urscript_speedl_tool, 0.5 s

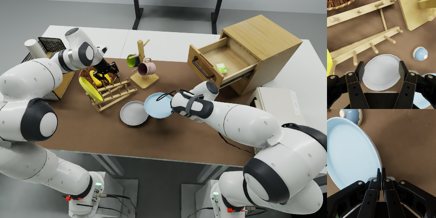R 59 880 554, -44 87 22, 76 49 -42, 4. L -301 792 726, 30 95 7, 90 -30 31, 63. Camera 998, 0 84 54, 100 0 0

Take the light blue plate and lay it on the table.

speedl(in_tool([0.037, 0.079, -0.031, 0.00, 0.02, 0.03]), a=5) # right
rq_move(255) # right
speedl(in_tool([0.119, -0.032, -0.007, 0.15, 0.04, -0.17]), a=5) # left
rq_move(75) # left
